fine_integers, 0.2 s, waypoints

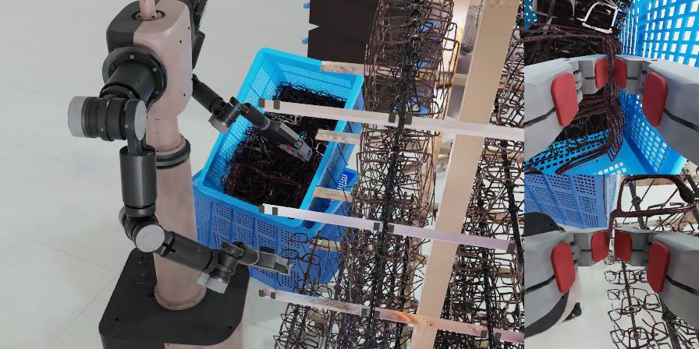R 373 -130 516, 27 62 -73, 94 -32 7, 9. L 439 412 603, 58 38 -72, 73 -64 24, 18. Camera 448 -1503 1821, -8 82 -56, 100 10 0
37308,-13032,51627,-21131,-15560,-8877,900,43875,41153,60323,-25310,-12849,-11380,1780

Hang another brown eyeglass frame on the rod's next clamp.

37547,-12187,51222,-21096,-15446,-8827,849,44470,41627,59732,-25306,-12834,-11392,2688
